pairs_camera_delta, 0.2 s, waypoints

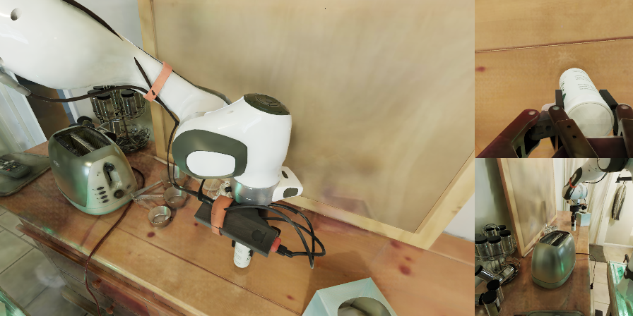R 15 201 526, -8 82 56, -88 -33 35, 41. Camera 544, 6 -81 -58

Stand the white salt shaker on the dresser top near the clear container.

position x=+4 y=+6 z=+12 rotation rx=+1.4 ry=-0.2 rz=-1.2 grip=-40
